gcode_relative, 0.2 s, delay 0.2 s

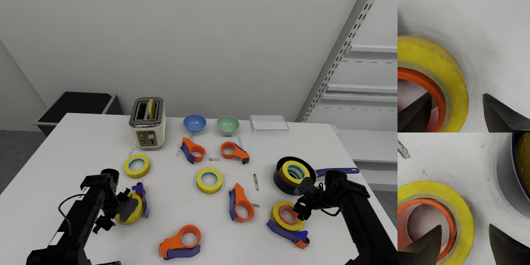R 275 -355 58, 26 26 -93, 69 -72 -1, 49. L 199 344 40, -3 -1 -100, -92 40 2, 50. Camera -65 38 802, 70 2 -72, 4 -100 2

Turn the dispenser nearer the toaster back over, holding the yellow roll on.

T1 G91 G1 X0.0 Y0.0 Z0.0 A-0.2 B0.1 C0.0 S50.1
T2 G91 G1 X0.1 Y-0.2 Z0.4 A0.0 B0.0 C0.0 S0.0
